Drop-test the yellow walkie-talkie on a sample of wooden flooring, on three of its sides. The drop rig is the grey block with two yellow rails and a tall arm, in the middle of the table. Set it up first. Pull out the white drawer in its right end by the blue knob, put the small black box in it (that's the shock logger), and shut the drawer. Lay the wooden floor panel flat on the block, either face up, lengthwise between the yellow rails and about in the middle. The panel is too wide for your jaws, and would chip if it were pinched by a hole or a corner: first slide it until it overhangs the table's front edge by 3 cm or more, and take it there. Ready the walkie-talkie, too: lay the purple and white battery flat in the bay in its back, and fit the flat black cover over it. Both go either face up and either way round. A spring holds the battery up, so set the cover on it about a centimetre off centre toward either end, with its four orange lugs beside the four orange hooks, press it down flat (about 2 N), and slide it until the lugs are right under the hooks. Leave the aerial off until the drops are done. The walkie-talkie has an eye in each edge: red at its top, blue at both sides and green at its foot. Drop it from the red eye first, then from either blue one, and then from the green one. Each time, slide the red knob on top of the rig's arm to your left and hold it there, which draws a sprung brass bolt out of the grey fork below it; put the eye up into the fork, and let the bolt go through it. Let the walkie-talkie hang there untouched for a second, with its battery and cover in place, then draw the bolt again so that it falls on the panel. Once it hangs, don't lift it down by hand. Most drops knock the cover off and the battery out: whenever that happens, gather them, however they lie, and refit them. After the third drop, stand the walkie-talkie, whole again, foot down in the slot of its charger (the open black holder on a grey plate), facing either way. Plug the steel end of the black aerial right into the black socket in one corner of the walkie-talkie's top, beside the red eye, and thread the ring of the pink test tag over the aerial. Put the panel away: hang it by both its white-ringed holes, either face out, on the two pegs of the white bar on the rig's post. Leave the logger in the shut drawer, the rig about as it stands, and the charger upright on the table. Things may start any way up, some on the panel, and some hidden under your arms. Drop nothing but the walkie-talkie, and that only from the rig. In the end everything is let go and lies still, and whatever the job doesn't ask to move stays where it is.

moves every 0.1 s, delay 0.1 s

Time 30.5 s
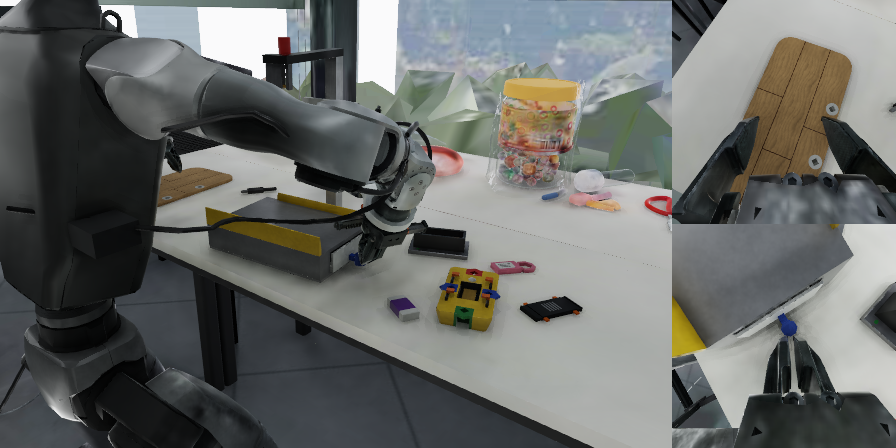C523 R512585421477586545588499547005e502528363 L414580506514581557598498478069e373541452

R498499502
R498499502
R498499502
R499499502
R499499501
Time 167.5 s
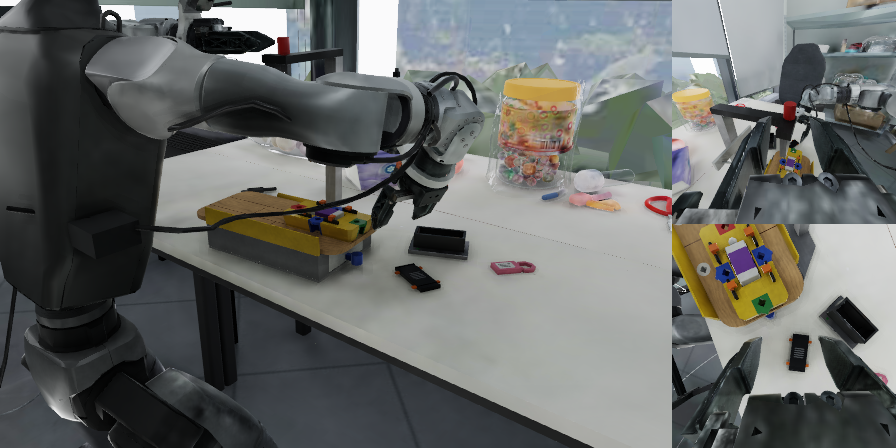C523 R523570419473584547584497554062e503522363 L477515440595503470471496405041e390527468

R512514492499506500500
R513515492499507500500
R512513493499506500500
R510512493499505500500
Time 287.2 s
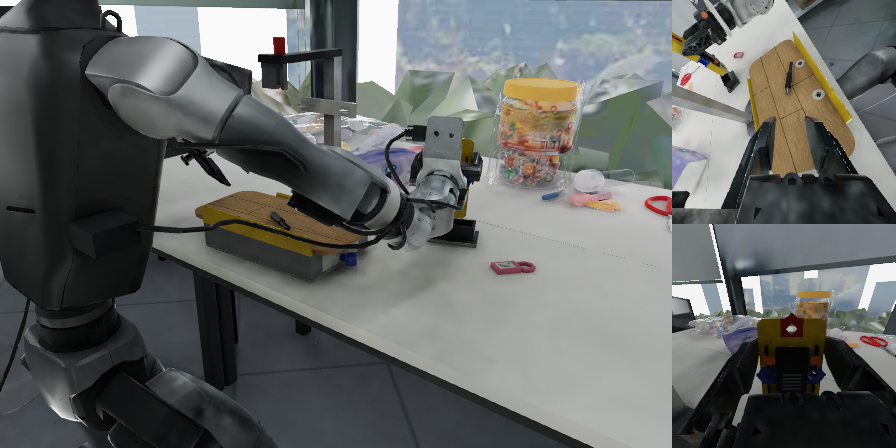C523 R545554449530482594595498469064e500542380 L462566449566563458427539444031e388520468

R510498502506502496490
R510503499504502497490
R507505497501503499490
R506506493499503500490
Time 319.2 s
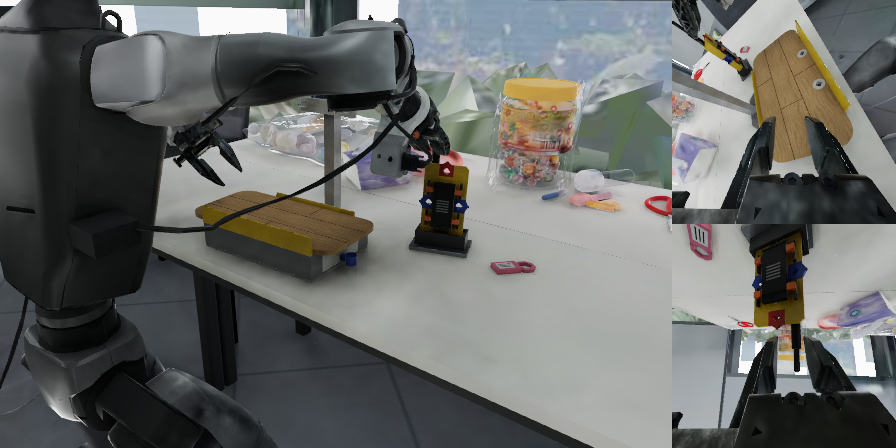C523 R535551443549567555424503565027e505512373 L458566453572562467433549444032e384518466

R485502474499505503500 L487499500510498490500
R493509475499509505500 L486501500509498490500
R502515472498513506500 L484502501510497489500
R505515474497513505500 L485502501509497492500
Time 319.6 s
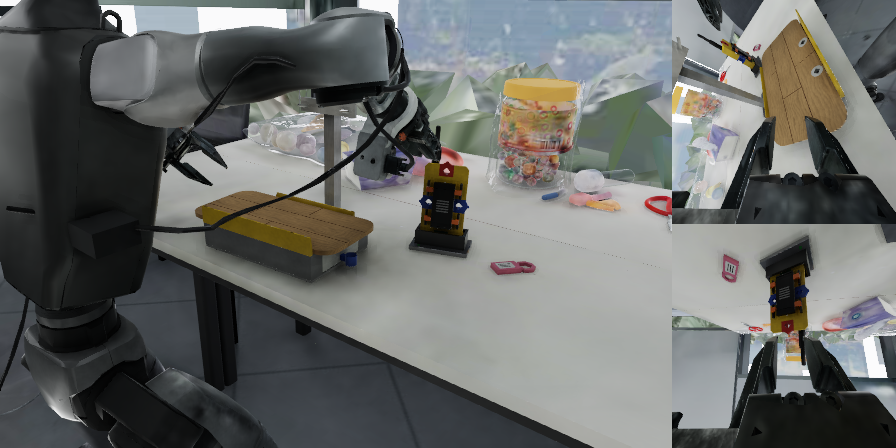C523 R532551433552570550430501571027e503510365 L452566455581555480443565449032e377515462

R510520478497515506500 L486502499510497490500
R516525479496518507500 L484504500512495488500
R524530478496521508500 L480508500514494488500
R528531479496522508500 L481508498515494487500
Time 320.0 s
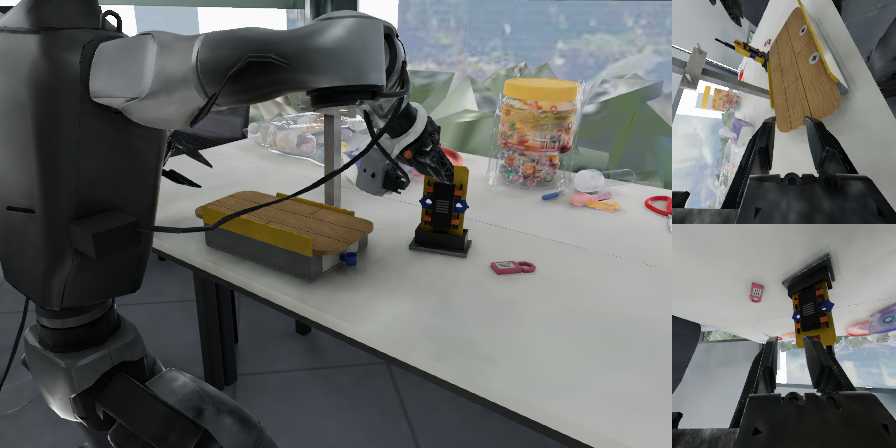C523 R537557426555574538445499583027e503511364 L447567456588546492455578457032e374513459

R520522484497515505500 L487505497510497492500
R520523489497514504511 L489506496509497493500
R523527492496515505511 L489507495509496492500
R524528493496515505506 L488510494508496492500
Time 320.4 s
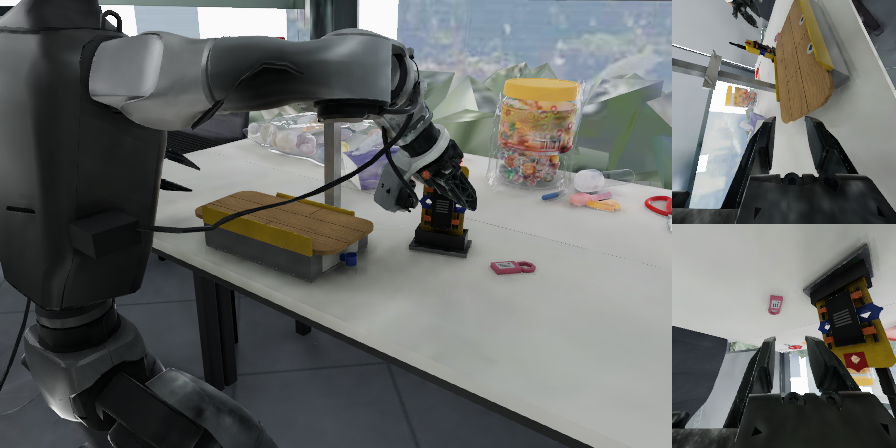C523 R544565424556579525461498592034e505515369 L443569456593535503468589467032e373514458

R527528493496516505517 L490509494509496492500
R526527497496514504516 L491509495508496493500
R524525499496513504509 L491509495508496495500
R522520496497511503500 L491507496507497496500
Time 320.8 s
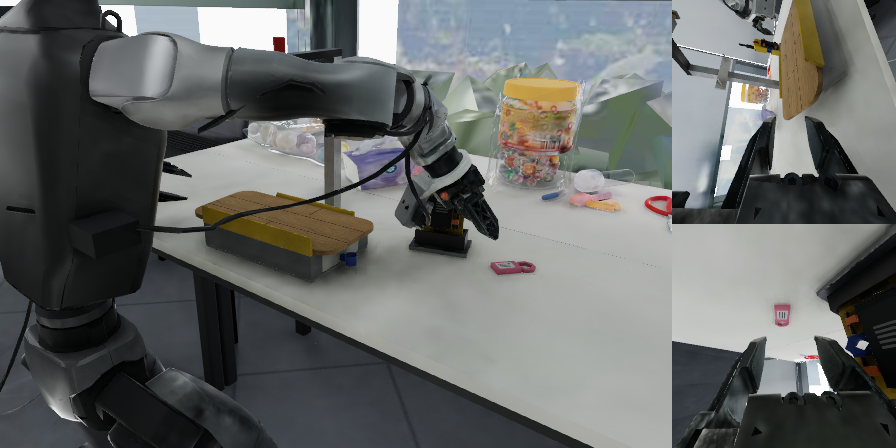C523 R553574425555583513477500597053e506521379 L441571455596524512479595475032e372520458

R514512494497507501500 L493505496504499498500
R508506492498504500500 L494509494506497495500
R503502494 L494512491509495492500
R500502497 L494511492508496494500
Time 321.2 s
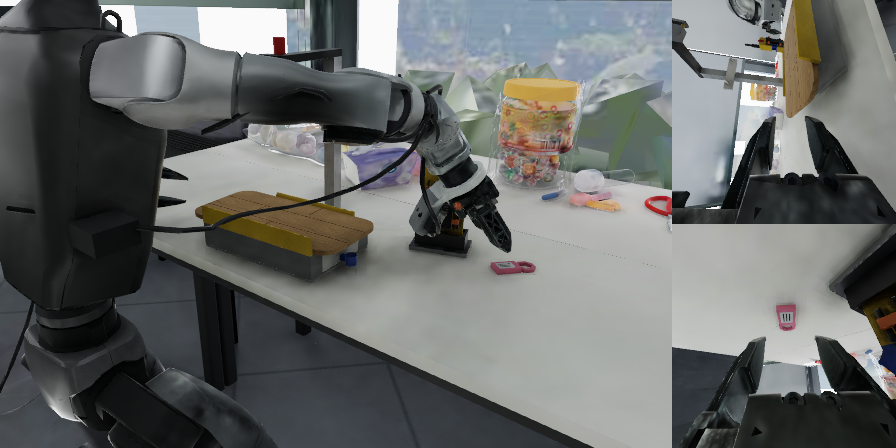C523 R557578425554584508485500599054e506524386 L440572454597515517488598482032e372525457

R500502497 L497507494508498496500
R500502497 L500506494505499497500
R500502498 L502507491504498497500
L502507492504498498500
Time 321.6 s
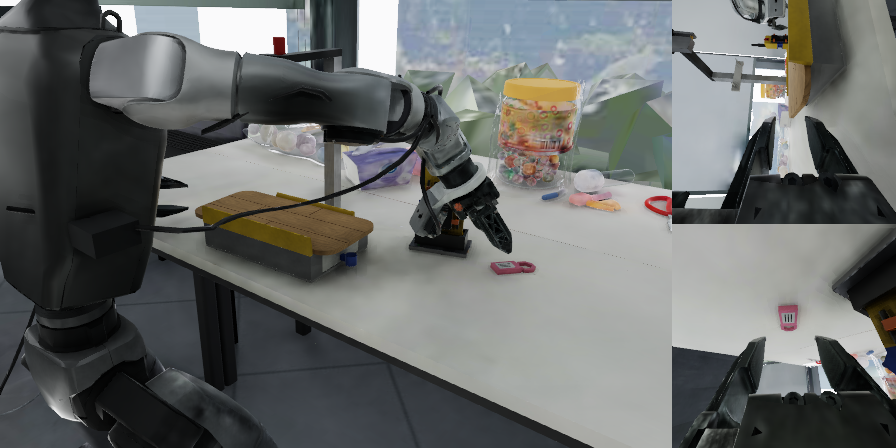C523 R557578424554584507485501599054e506524386 L441574453597506522496600492032e373533456

L502507492504498498500
L502506493504499498500
L500505493
L498504494
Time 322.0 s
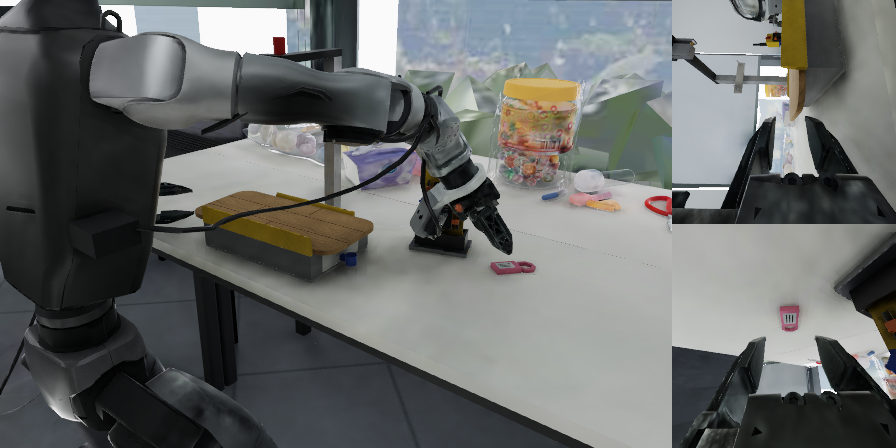C523 R558578424554584507485502599054e506524386 L443576452597501525500600497032e374538455

L497503494
L497502493
L497502493e496502495
L497502493
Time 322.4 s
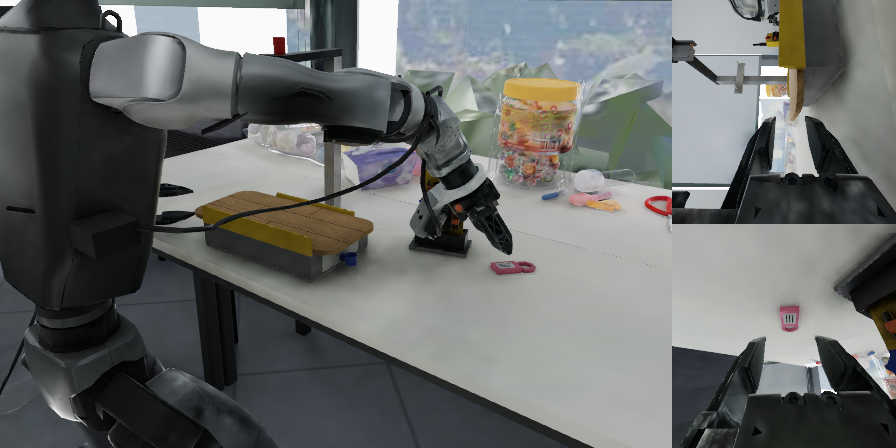C523 R557578424554584507485502599054e506524386 L443576452597500526500600499032e375539454

L499501495
L500501497
L499501497
hold
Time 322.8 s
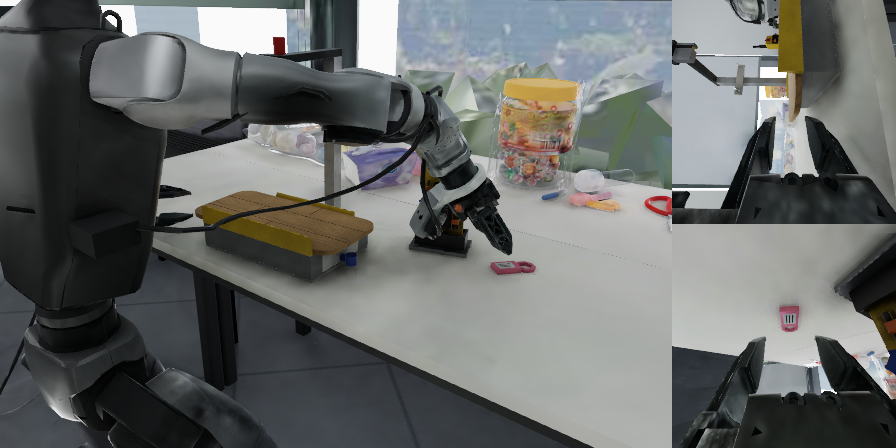C523 R557578424554584507485502599054e506524386 L443576451597501525500600498032e374539454

hold
hold
hold
hold
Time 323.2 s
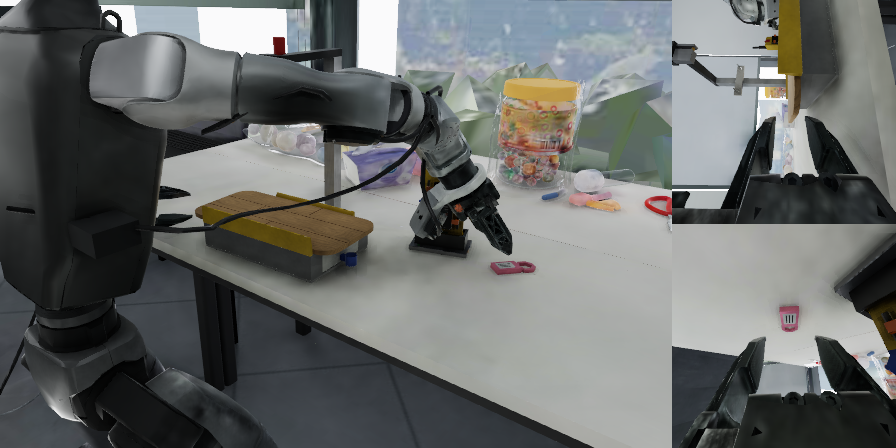C523 R557578424554584507485502599054e506524386 L443576451597501524499600497032e374539454

R504510501500497500482 L511501505
R507518502500495500482 L520502508
R509520499499495500490 L523503509500500500500
R508515493 L518504509
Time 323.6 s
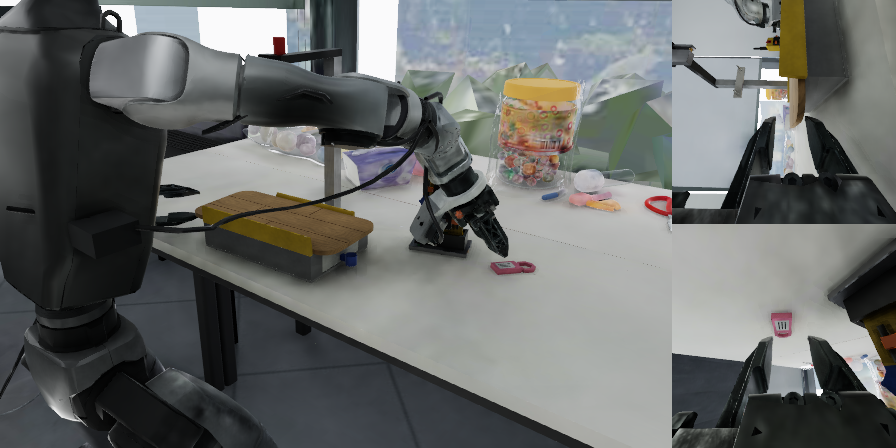C523 R558582426553584511480500598037e505526389 L447576452597500524500600497032e376540454

R506512492 L515503507
R505510494 L513502506501500500500
R504508495 L512502506
R504506494 L510502506
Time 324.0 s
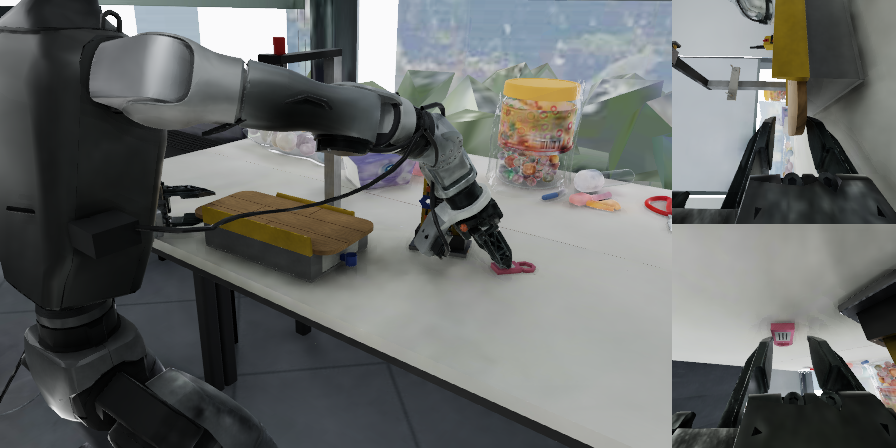C523 R560586426553584512479499598036e504528393 L452577453597501523500600498032e378542455

R501506494 L506501505
R499506494 L504498504501499502492
R498506495 L504495503502499503492
R498506495 L505491503503499503495
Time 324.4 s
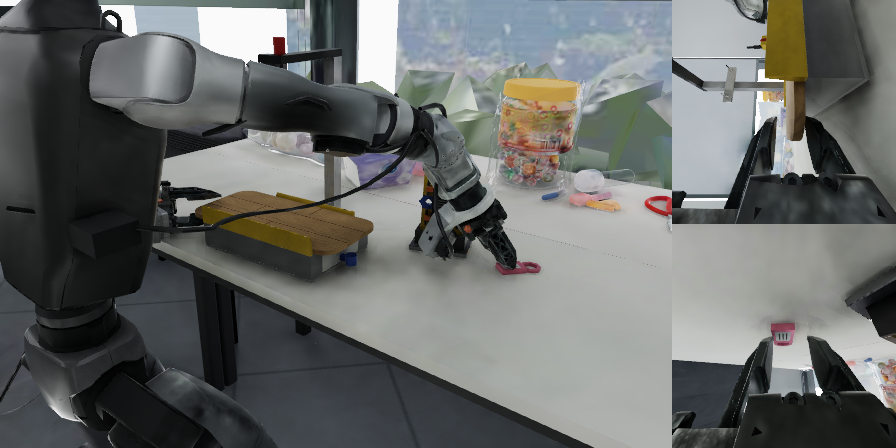C523 R561586426554583512480499598036e503529395 L454577454597503523497600498025e379543456

R498506495 L505492502503500502500
R497506495 L503494501
R497505495 L503495501
R497505496499500501464 L502496501501500499476
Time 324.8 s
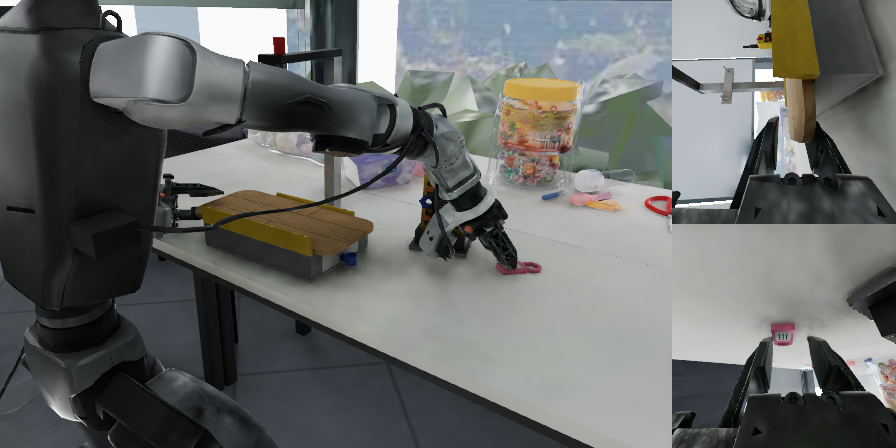C523 R561586426554583512480499598036e503529395 L455576455597506524494600500025e379541457

R498505496499501501464 L502497501501500499476
R497504500500500501479 L502496501501500498489
R496505500 L502499501501500500494
R495505501 L502499501500500500494
